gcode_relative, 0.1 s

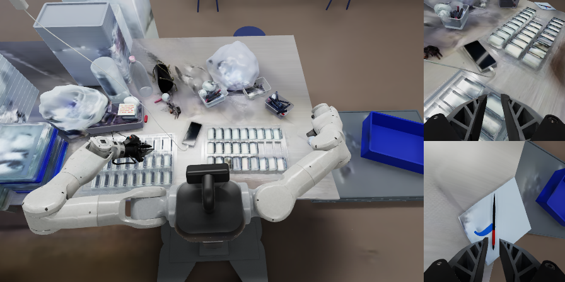R 425 -615 84, 7 -30 -95, 24 -92 31, 13. L 333 288 204, 34 -64 -69, -84 -54 8, 18. Camera -164 -14 1232, 46 0 -89, -3 -100 -2

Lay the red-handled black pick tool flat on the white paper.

T2 G91 G1 X0.0 Y0.0 Z0.0 A0.0 B0.0 C0.0 S18.8
